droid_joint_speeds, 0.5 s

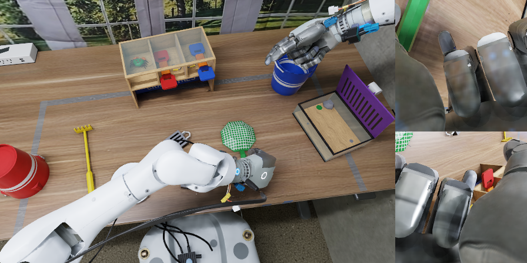R joints 6 -60 -50 -74 30 -40 70, 571 -246 298, -47 80 -37, -54 7 84, 39, tips -59 -137 234, -56 -186 236, -23 -143 136, -2 -144 133, 17 -150 125. L joints 18 19 66 -104 97 -51 -20, 391 -178 51, 67 -2 -74, -2 -100 0, 44, tips -81 137 221, -82 191 222, -45 148 126, -24 151 123, -4 157 116. Camera 158 3 772, 46 -6 -89, -15 -99 -1

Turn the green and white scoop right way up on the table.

[0.00, 0.00, 0.00, 0.00, 0.00, 0.00, 0.00, 0.55, 0.000, 0.000, 0.000, 0.000, 0.000, 0.000, 0.000, 0.000, 0.000, 0.000, 0.000, 0.000, 0.000, 0.000, 0.000, 0.03, 0.01, 0.00, -0.05, -0.02, 0.00, -0.05, 0.52, 0.000, 0.000, 0.000, 0.000, 0.000, 0.000, 0.000, 0.000, 0.000, 0.000, 0.000, 0.000, 0.000, 0.000, 0.000]
